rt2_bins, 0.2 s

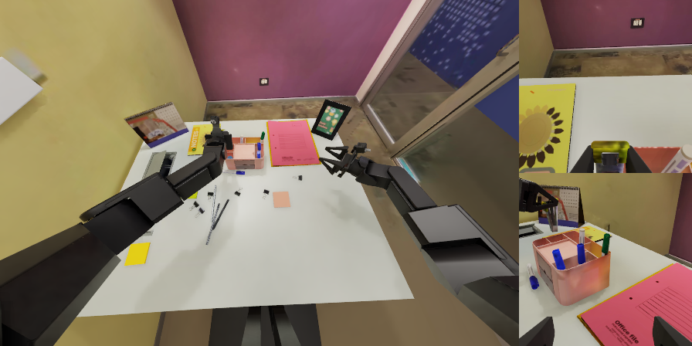R 568 -230 199, 57 82 -7, 82 -57 0, 60. L 692 192 193, 94 4 -33, 3 -100 -3, 19. Base. Camera 219 26 661, 50 1 -87, 0 -100 0

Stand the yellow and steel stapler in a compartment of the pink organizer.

0 128 128 128 128 128 128 101 129 128 126 128 127 128 241 128 128 128
